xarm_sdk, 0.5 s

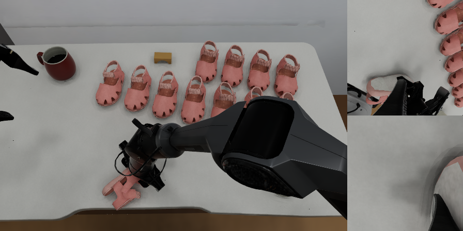R 234 104 26, 9 15 -98, -73 -66 -17, 40. L 308 314 288, 34 -37 -87, 69 -53 49, 94. Camera -8 24 712, 52 -1 -86, -3 -100 0
right.set_servo_cartesian([234.4, 104.5, 25.8, -170.3, 2.8, -47.5])
right.set_gripper_position(341)
left.set_servo_cartesian([307.6, 314.5, 287.6, 150.3, 4.7, 50.2])
left.set_gripper_position(802)

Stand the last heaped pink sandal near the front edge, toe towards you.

right.set_servo_cartesian([235.7, 106.0, 78.8, -170.1, 2.8, -47.5])
right.set_gripper_position(0)
left.set_servo_cartesian([307.5, 314.7, 287.6, 150.4, 4.6, 50.1])
left.set_gripper_position(806)
